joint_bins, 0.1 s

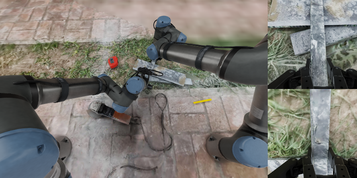R joints -52 -128 -82 -62 94 62, 615 -142 29, -7 3 -100, -42 -91 0, 34. L joints -135 -119 -113 -11 100 -19, 408 -49 40, 45 -20 -87, -40 -92 0, 34. Camera 60 6 743, 40 2 -92, -1 -100 -2

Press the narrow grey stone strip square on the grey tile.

128 127 129 127 128 128 0 128 128 128 127 128 128 0
